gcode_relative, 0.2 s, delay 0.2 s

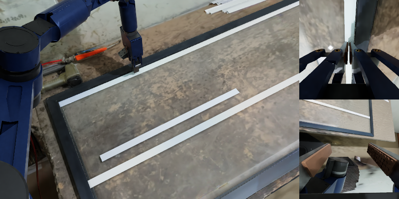R 237 -501 324, 55 7 -83, 51 -81 28, 75. L 607 362 42, 0 0 -100, 84 54 0, 3. Camera 9 241 754, 54 7 -84, 7 -100 -4

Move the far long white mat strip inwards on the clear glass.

T2 G91 G1 X-1.3 Y-1.1 Z-8.6 A0.1 B0.0 C0.1 S3.1
